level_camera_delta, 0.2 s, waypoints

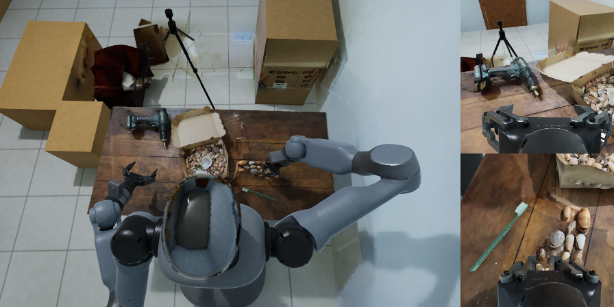R 164 1168 321, -33 94 -9, -28 -1 96, 25. L -376 1055 330, 22 58 79, 96 3 -29, 103. Camera 1211, 0 94 34, 100 0 0

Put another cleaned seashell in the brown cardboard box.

R494519495499500500501
